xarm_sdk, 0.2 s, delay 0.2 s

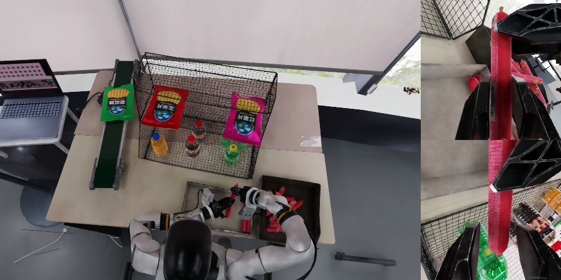R 266 -141 112, 42 54 -73, -6 82 57, 30. L 230 -126 90, 52 -85 -13, -52 -43 74, 16. Camera -10 -43 1113, 44 1 -90, 5 -100 1
right.set_servo_cartesian([265.9, -140.9, 112.2, 141.9, 22.3, 167.4])
right.set_gripper_position(310)
left.set_servo_cartesian([230.1, -126.4, 90.5, 99.7, -41.5, 24.9])
left.set_gripper_position(162)

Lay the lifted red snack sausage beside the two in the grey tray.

right.set_servo_cartesian([251.2, -169.0, 126.1, 142.9, 18.6, 154.9])
right.set_gripper_position(378)
left.set_servo_cartesian([227.4, -126.9, 88.7, 104.8, -40.9, 22.8])
left.set_gripper_position(0)
